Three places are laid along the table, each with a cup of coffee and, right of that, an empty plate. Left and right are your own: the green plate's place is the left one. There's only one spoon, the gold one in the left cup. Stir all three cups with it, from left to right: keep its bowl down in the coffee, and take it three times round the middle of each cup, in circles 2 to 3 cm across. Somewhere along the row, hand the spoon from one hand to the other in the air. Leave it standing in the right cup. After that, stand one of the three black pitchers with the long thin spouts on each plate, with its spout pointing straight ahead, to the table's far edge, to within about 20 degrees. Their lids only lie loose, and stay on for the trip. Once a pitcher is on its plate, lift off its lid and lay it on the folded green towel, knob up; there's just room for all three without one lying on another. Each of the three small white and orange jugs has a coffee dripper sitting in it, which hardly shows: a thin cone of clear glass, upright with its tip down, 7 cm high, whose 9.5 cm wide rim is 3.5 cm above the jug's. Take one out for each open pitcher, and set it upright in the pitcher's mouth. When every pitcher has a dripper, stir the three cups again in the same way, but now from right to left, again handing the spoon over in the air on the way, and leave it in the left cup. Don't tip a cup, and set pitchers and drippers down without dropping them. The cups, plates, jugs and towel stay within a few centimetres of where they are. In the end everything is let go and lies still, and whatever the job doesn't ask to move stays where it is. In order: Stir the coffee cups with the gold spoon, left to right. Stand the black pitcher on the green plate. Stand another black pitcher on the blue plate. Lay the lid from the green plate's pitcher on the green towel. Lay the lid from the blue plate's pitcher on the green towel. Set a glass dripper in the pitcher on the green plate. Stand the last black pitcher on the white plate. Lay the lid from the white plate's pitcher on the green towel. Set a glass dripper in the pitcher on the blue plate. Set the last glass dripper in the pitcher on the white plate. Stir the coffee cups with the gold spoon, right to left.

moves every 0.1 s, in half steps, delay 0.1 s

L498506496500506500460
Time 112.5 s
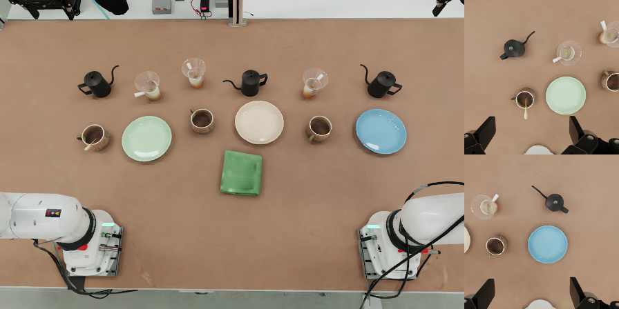C570 R639637394499600493600501499089e636590284 L385638397498600497600502494089e373591284

L496512494500512500460
L490538480500542498460
L481560466500570496471
L473586448500598496487
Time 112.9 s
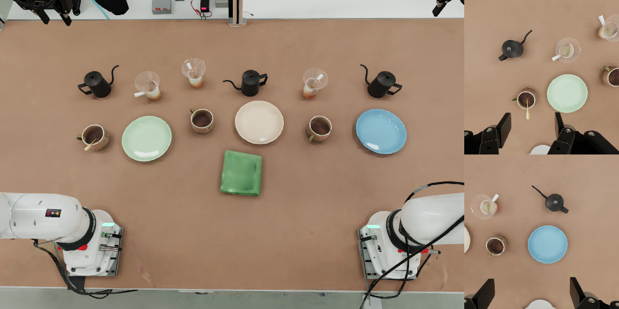C570 R639637394499600493600501499089e636590284 L385641396498600495599501484053e373591283

L465600433502612494500
L465606421504622494500
L465608415504626494500
L467608412504628494500
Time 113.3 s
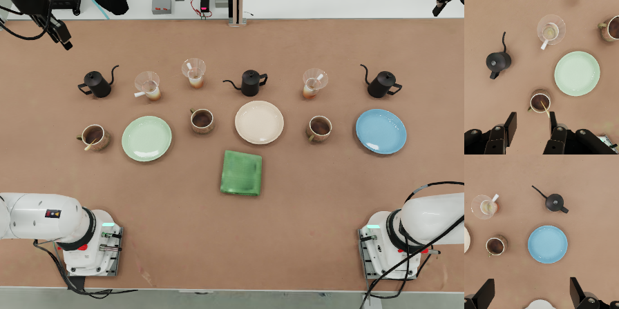C570 R639637394499600493600501499089e636590284 L380656391499600494575497434044e371590276

L467608414506628494500
L469608418506628494500
L469608420506630494500
L469608420506630494500
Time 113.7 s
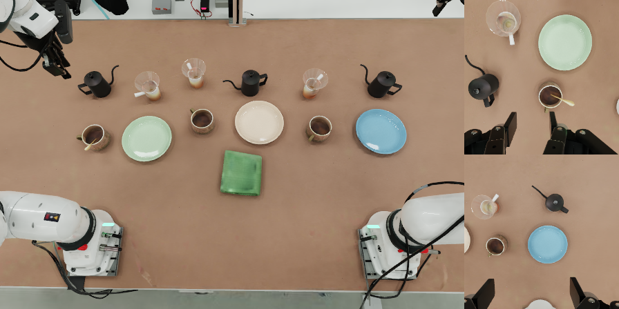C570 R639637394499600493600501499089e636590284 L375673380499600494519495402044e367591265

L471606422506630494500
L473604424506630494500
L475604426506630492500
L479602426506630492500
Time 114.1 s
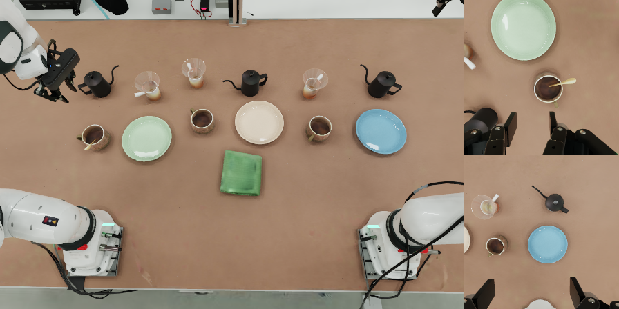C570 R639637394499600493600501499089e636590284 L369690371498600494455494411044e361593257

L479602428506630492500
L483598430506628492500
L485594434506624490500
L493572448508598490500
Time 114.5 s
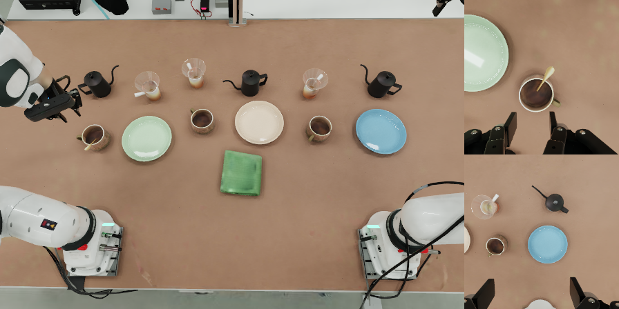C570 R639637394499600493600501499089e636590284 L363708361498600494410495457044e354596253

L499550460508576492500e415542455
L508522478508546494500e427538461
L516502490508528494500
L520492498508516492500
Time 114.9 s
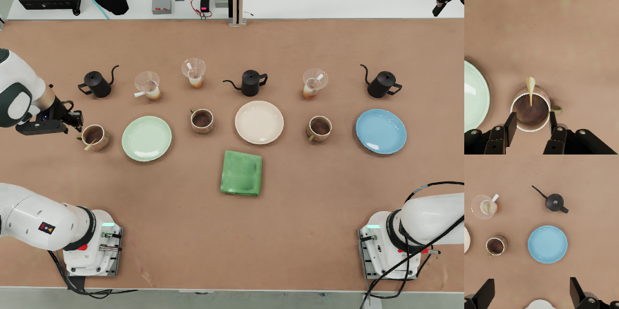C570 R639637394499600493600501499089e636590284 L361717355498600495401497490044e348598250

L514490498506510496500
L508490498506508496500
L508492498504508496500
L508492498504506496500
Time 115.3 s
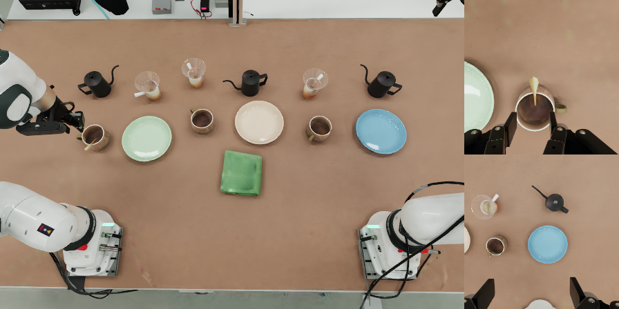C570 R639637394499600493600501499089e636590284 L362717355499600496400499494044e345600249

L506494496
L504496496
hold
hold
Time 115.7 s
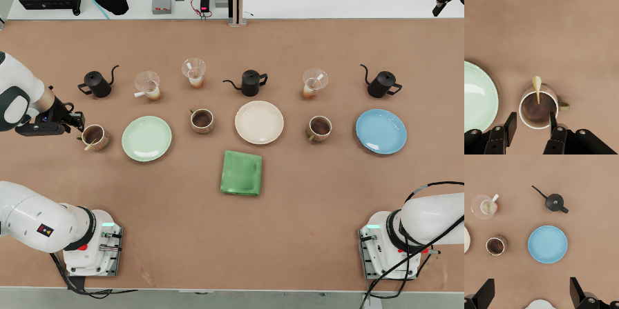C570 R639637394499600493600501499089e636590284 L363716355501600499400501496044e343601246

hold
L496502500
L496502500
L496500500
L496500502
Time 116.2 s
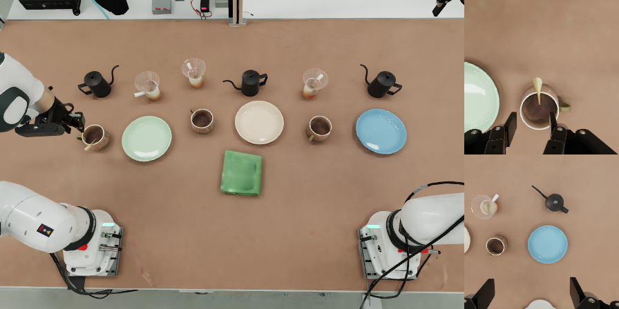C570 R639637394499600493600501499089e636590284 L363716354501600498400501496044e342602246

L496500502
L496500504
L496500504
L496508500
L498516498
L498544488e478502516
L500572480e474502524
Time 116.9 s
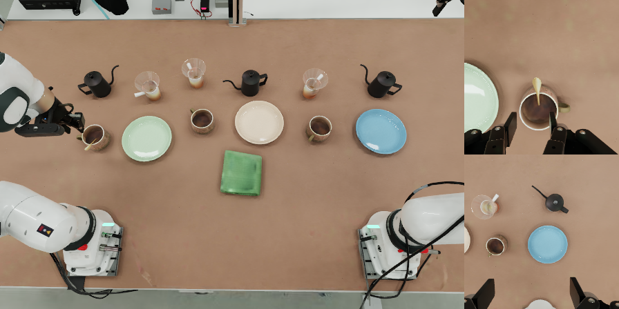C570 R639637394499600493600501499089e636590284 L363716354500600498400500497044e342602246

L508594474
L516602472502494498500
L514598472502492498500e493486550
L510592474500492500500e495484558
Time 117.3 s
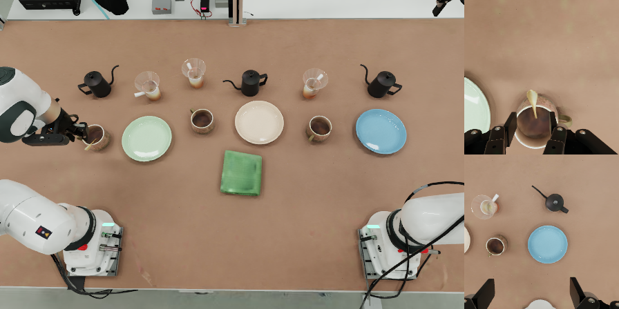C570 R639637394499600493600501499089e636590284 L362728350500600498400500498044e339602249

L510572482500492500500
L512554488502494500500
L510534496502494500500e490496532
L506522498502494500500e484502518
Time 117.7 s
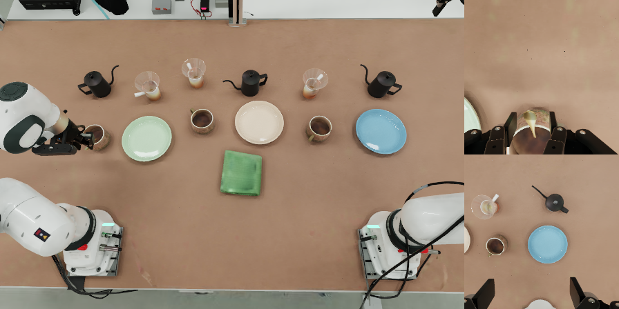C570 R639637394499600493600501499089e636590284 L362737347500600497400500498044e337601255

L510514500502494498500
L510508504502494498500
L510502506504494498500
L508500508504492500500
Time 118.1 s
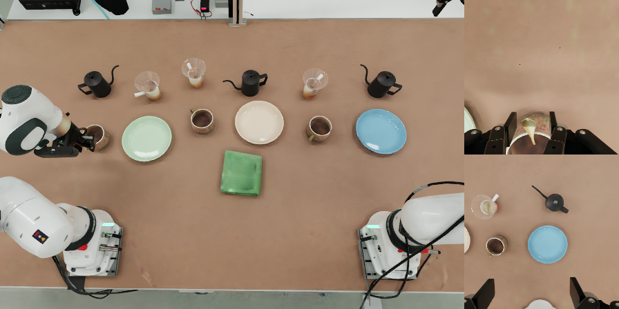C570 R639637394499600493600501499089e636590284 L362740346500600496400500498044e335601257

L506500506504494500500
L506500502
L504502500
L504502498
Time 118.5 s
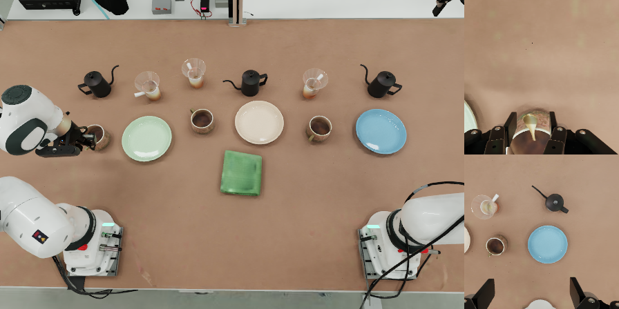C570 R639637394499600493600501499089e636590284 L363739347500600498400500495044e335601257

L504502496
L502502496
L502502496
hold
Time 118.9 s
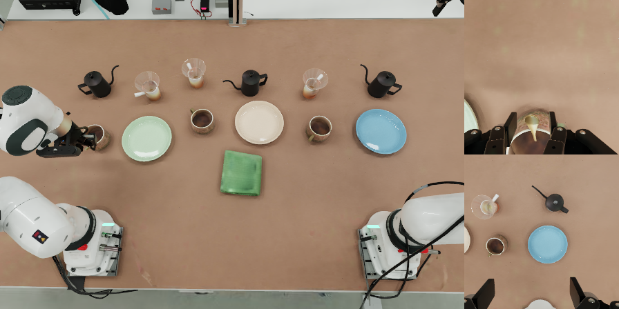C570 R639637394499600493600501499089e636590284 L363740347500600498400500495044e335601257

hold
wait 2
L498500500500500500460
L498500500500500500460
L498500500500500500460
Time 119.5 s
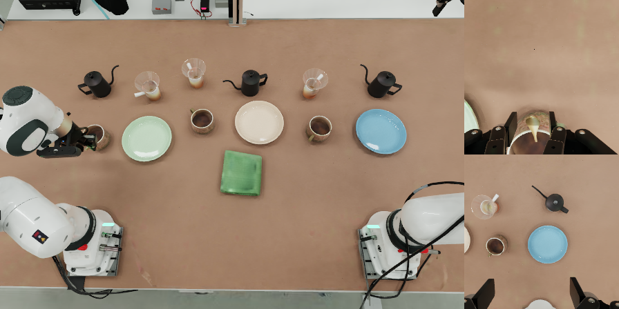C570 R639637394499600493600501499089e636590284 L363740347500600498400500495035e335601257

L498500500500500500473
L498500500500500500482
L498500500500500500482
L498500500500500500482
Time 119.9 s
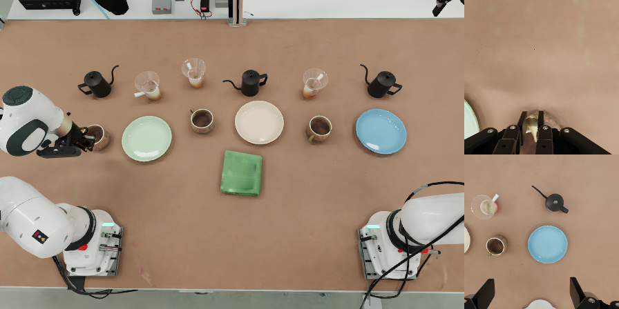C570 R639637394499600493600501499089e636590284 L363740347500600498400500495018e335601257

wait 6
L502496502498494500490
L506494502496490500490
L530482510488456496490
L552472519478422494490e501488556
L565464539466390489490e507480586
L569462557460370485490
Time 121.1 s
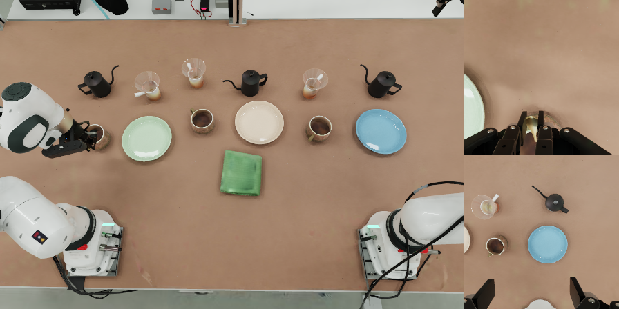C570 R639637394499600493600501499089e636590284 L368737347506600494405504469018e336600259

L553464573460360477490
L533470582462356473490
L505474578469354464490
L491472578477352458490
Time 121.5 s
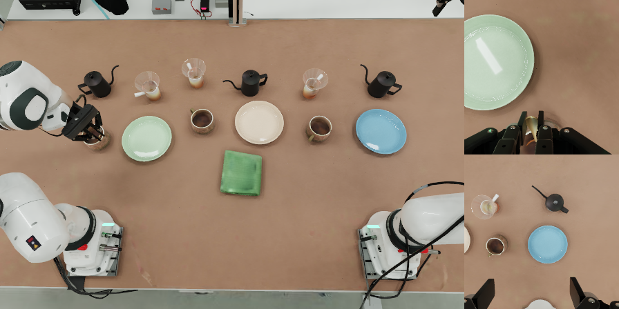C570 R639637394499600493600501499089e636590284 L377732357526596488450503414018e337598269

L485476560489368458490
L483480544495384460490
L496484522500420468490
L512484508502450474490
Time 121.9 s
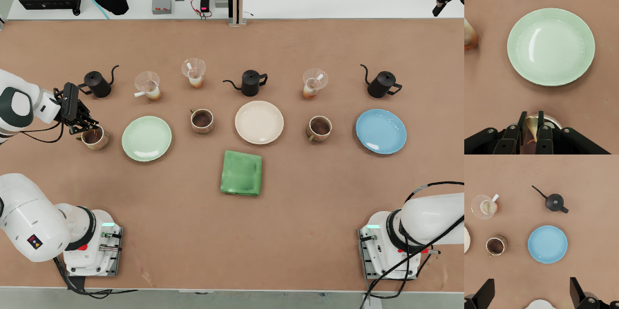C570 R639637394499600493600501499089e636590284 L371731367542590507514501401018e337598268

L524484500502474480490
L526484500502486484490
L526484502504492486490
L526484504504496486490
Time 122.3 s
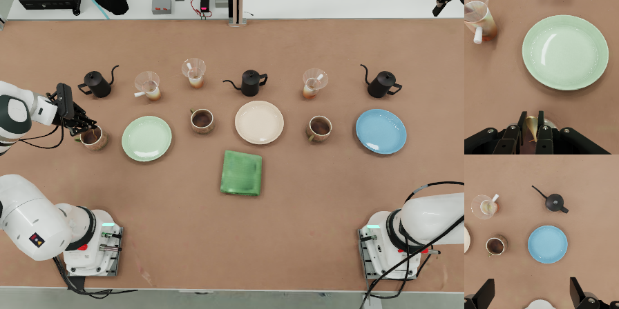C570 R639637394499600493600501499089e636590284 L370731367545588514529500404018e336600264

L524484504504496488490
L522486504504498488490
L518488502502498492490
L512494502502500494490
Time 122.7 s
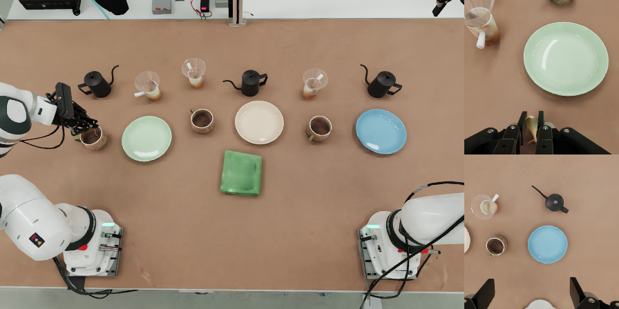C570 R639637394499600493600501499089e636590284 L372729367548587515531500405018e334601263

L508498502
hold
hold
L498504502
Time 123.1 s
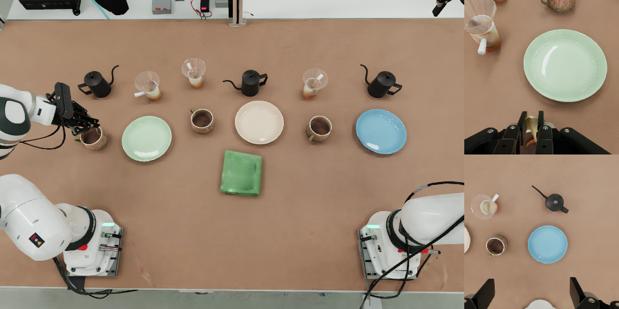C570 R639637394499600493600501499089e636590284 L374728367550585517531500405018e332602261

L496504502
L492504502
L492504502
L492504502
L492504502
L492504500
L488504500
L484504500
L474506504
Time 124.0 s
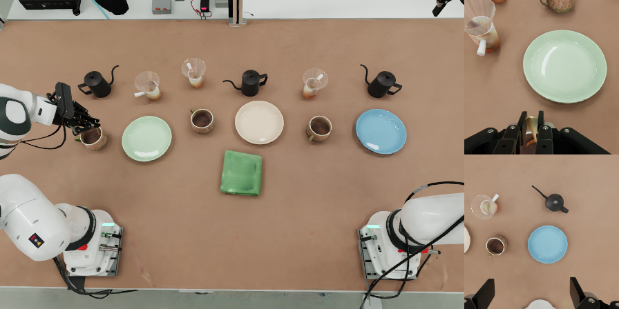C570 R639637394499600493600501499089e636590284 L374728368550585517531500405018e332602262

L466506511
L462506501
L462506491
L480504474496502502490
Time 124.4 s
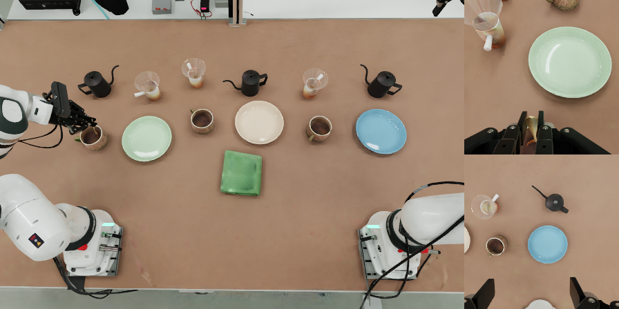C570 R639637394499600493600501499089e636590284 L370729369550585518532501405018e332602262

L495504462
L513502464496500502490
L532502470
L538502487
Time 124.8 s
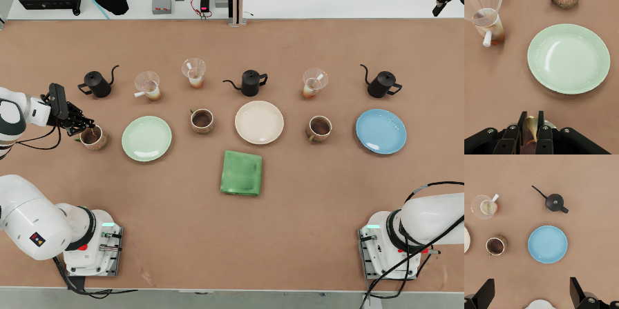C570 R639637394499600493600501499089e636590284 L369729367550585517533500405018e333602261

L536500507500496502490
L522498524
L510500532498494500490
L488502528496494500490
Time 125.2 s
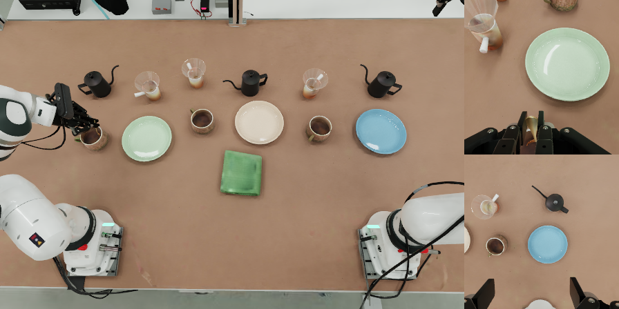C570 R639637394499600493600501499089e636590284 L374729368549585518532501405018e333601262

L466504525496494502490
L456504507496494502490
L456502489496496502490
L472502468
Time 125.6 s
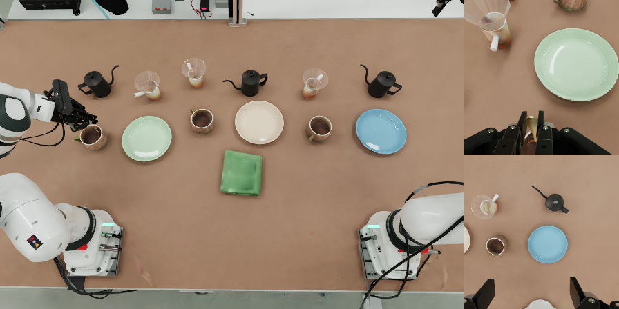C570 R639637394499600493600501499089e636590284 L370729372549585520536501407018e332601264

L481502454496498502490
L503500452
L523500452
L540498469
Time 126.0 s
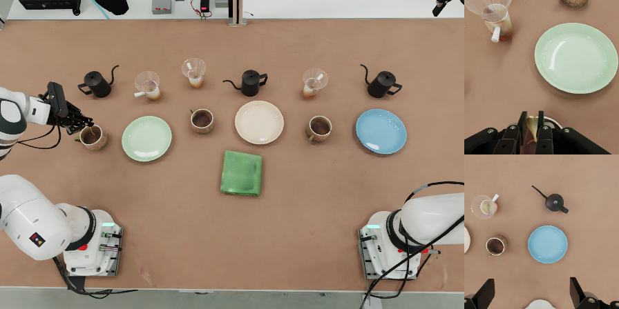C570 R639637394499600493600501499089e636590284 L368730369548585520538500407018e334601262

L546496487500498500490
L538492511
L532492526
L514492532
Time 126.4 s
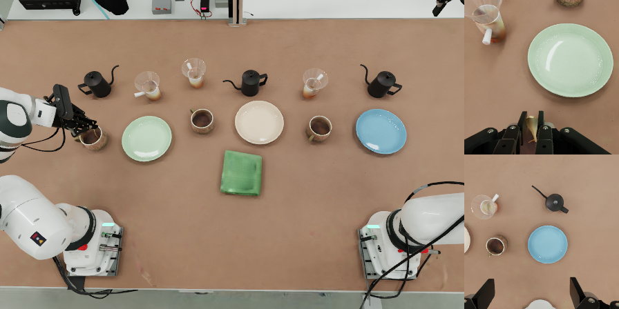C570 R639637394499600493600501499089e636590284 L372730367547586519537500407018e335600262

L495494534500494498490
L470496522498492498490
L458500511498492500490
L462502487496494500490
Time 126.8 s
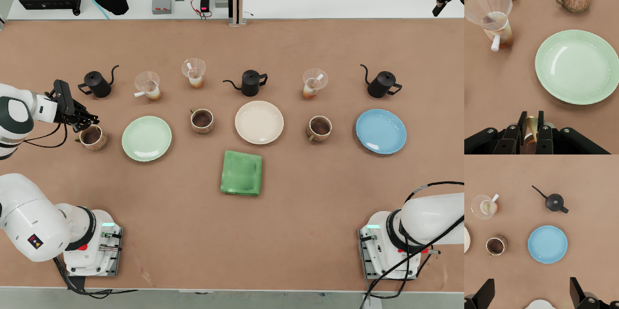C570 R639637394499600493600501499089e636590284 L371729372548585522539501408018e333601264

L468502468
L485502456
L501502450498500502490
L525500456
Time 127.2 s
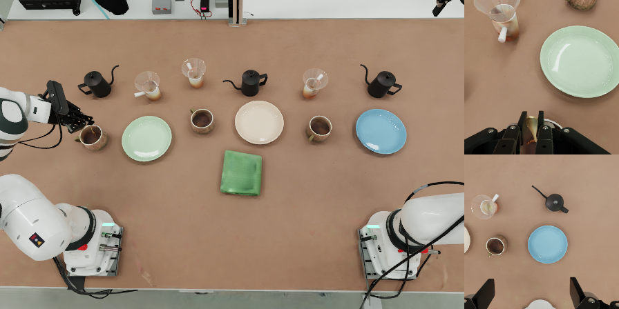C570 R639637394499600493600501499089e636590284 L367729370547585522543500410018e334601262

L542498467
L544494489500498500490
L542492511
L528492526502494498490
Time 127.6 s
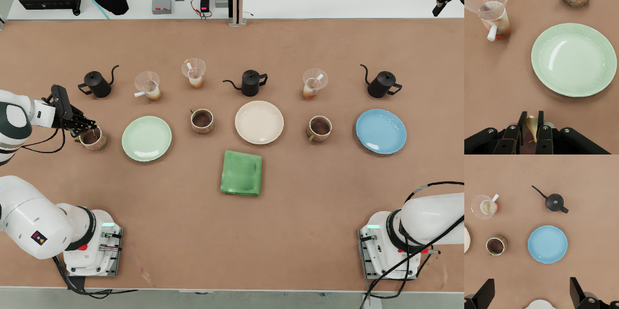C570 R639637394499600493600501499089e636590284 L370730367546586521542500409018e335600261

L517492534502494498490
L492496530500494498490
L472496524498494498490
L460498507496494500490
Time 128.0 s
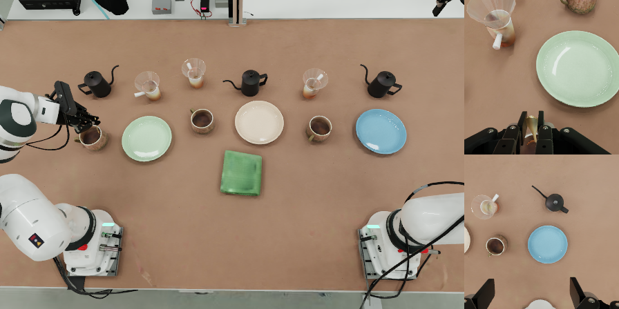C570 R639637394499600493600501499089e636590284 L372729371547585524543501410018e334601263

L460500489496496500490
L474502468
L483502454496498502490
L503502464
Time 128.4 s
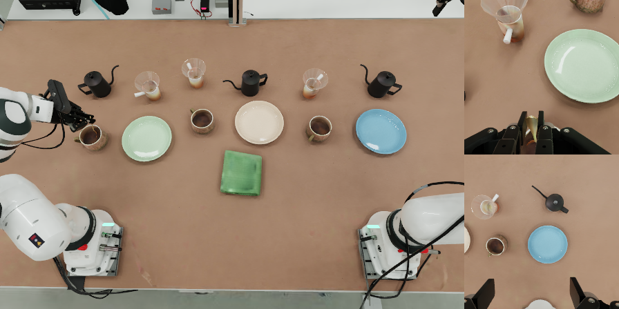C570 R639637394499600493600501499089e636590284 L368729372546585525547500412018e334601263

L524500478
L528480490
L522460498
L516418498
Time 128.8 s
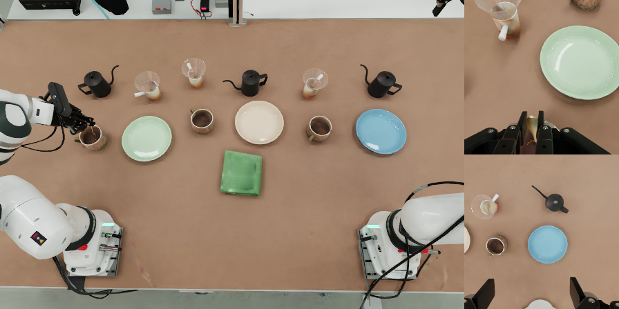C570 R639637394499600493600501499089e636590284 L369729370545586524546501411018e336600260

L512378494
L530370500500492496490
L550378503502488496490
L596420509502480498490
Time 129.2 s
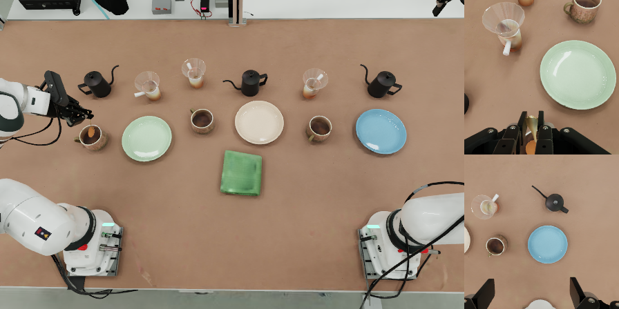C570 R639637394499600493600501499089e636590284 L373716372545586524547500412018e339600254

L634458510500476500490
L662488514498470500490
L678504517498468500490
L676514523498468500490
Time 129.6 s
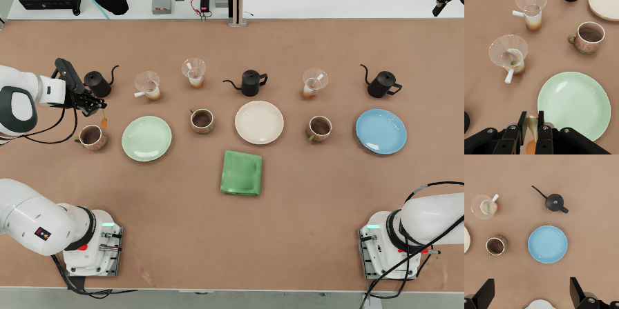C570 R639637394499600493600501499089e636590284 L392706376543585531557501418018e341600252

L670522529496468504490
L665526534494466504490
L661526538494466506490
L655522544494468506490
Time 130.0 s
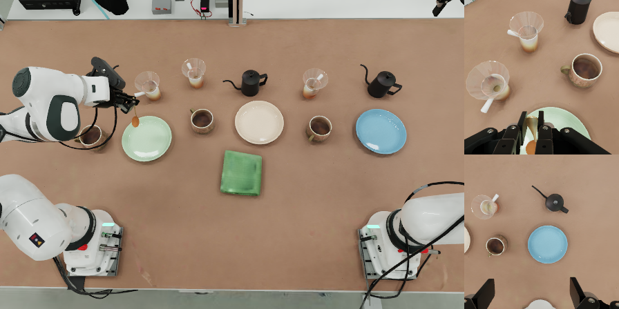C570 R639637394499600493600501499089e636590284 L419707378539584538570500428018e350594265

L649520546496470504490
L633520546496470504490
L617520546496472504490
L601518544496474504490
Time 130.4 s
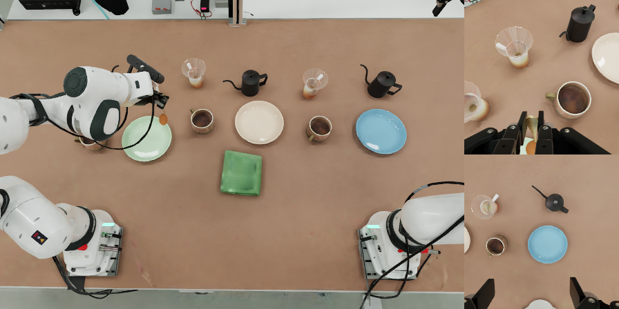C570 R639637394499600493600501499089e636590284 L443708382532585542579500439018e370590276

L593514545498476502490
L589512541498476500490
L587510539496478500490
L581510535496478502490
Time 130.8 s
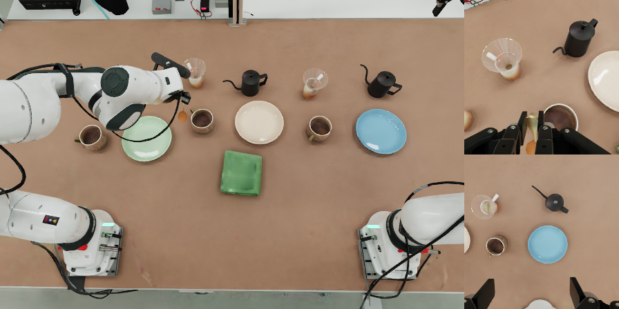C570 R639637394499600493600501499089e636590284 L459709386528585546585500448018e381591284

L577510535496480502490
L560510531496484502490
L542510527496488502490
L520512522498492502490
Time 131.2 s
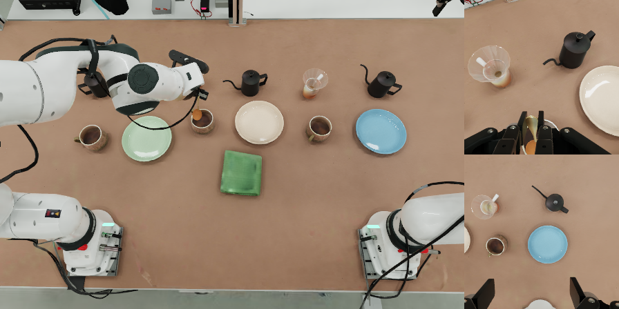C570 R639637394499600493600501499089e636590284 L471709389524585546589499455018e384593293

L504510516500494504490
L496510510500494504490
L494506508500494504490
L492504506500494504490
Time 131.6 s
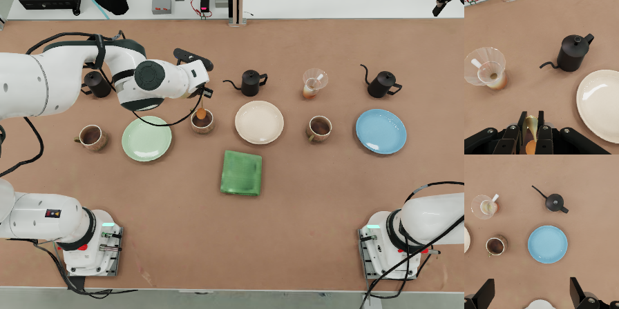C570 R639637394499600493600501499089e636590284 L473709390525585546590498456018e384594297

L492504506502496506490
L494504506
L498504504
hold
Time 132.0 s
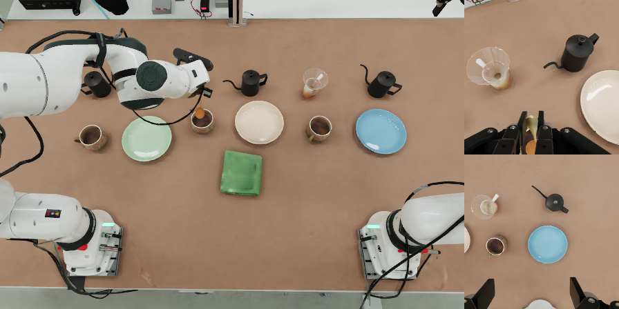C570 R639637394499600493600501499089e636590284 L472710391522585547590500457018e384594297

hold
hold
hold
hold
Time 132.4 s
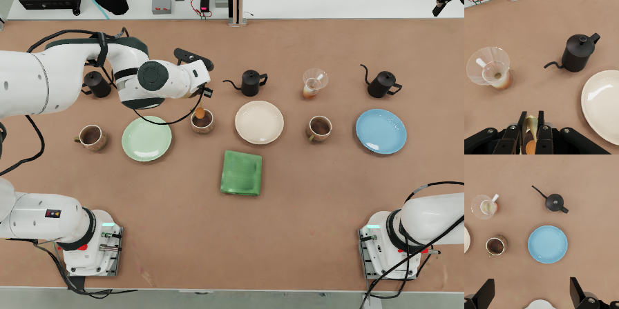C570 R639637394499600493600501499089e636590284 L473710391522586547591500457018e384594298

hold
hold
R500500500500500500460 L500510498
R500500500500500500460 L500524498
R500500500500500500460 L502558498
